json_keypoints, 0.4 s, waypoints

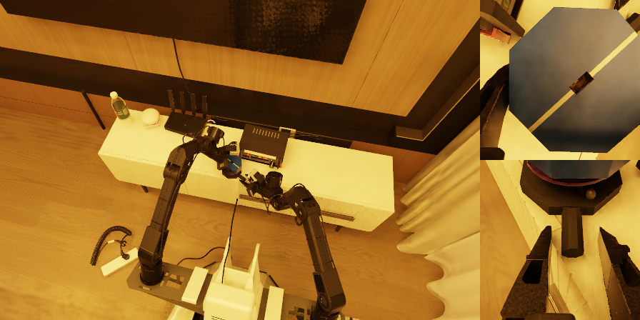R 449 76 12, 44 82 -36, 88 -47 0, 32. L 487 151 60, 18 -56 -81, -95 -30 0, 89. Camera -202 -51 1320, 49 12 -86, 24 -97 1
{"right": {"points": [396.6, -22.7, 55.7, 425.7, 88.5, 12.2, 472.1, 63.9, 12.2]}, "left": {"points": [466.1, 217.7, 156.7, 435.5, 134.0, 59.6, 539.2, 167.1, 59.4]}}

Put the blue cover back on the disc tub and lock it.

{"right": {"points": [397.5, -20.8, 54.9, 440.6, 82.8, 11.4, 458.3, 73.6, 11.4]}, "left": {"points": [464.9, 219.0, 152.8, 453.7, 142.1, 55.3, 518.4, 163.2, 55.0]}}
